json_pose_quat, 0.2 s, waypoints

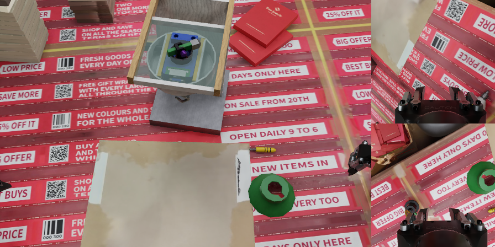R 395 -342 128, 14 -4 -99, 47 88 3, 43. L 444 348 106, 42 -32 -85, -38 79 -48, 49. Camera 126 24 840, 51 -6 -86, -11 -99 0
{"right": {"position": [0.395, -0.342, 0.128], "rotation": [0.071, 0.243, 0.967, -0.001], "gripper": 0.043}, "left": {"position": [0.444, 0.348, 0.106], "rotation": [0.168, -0.243, 0.931, -0.217], "gripper": 0.049}}

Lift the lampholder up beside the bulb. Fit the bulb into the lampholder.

{"right": {"position": [0.396, -0.381, 0.128], "rotation": [0.038, 0.303, 0.952, 0.001], "gripper": 0.042}, "left": {"position": [0.454, 0.390, 0.090], "rotation": [0.211, -0.122, 0.962, -0.123]}}
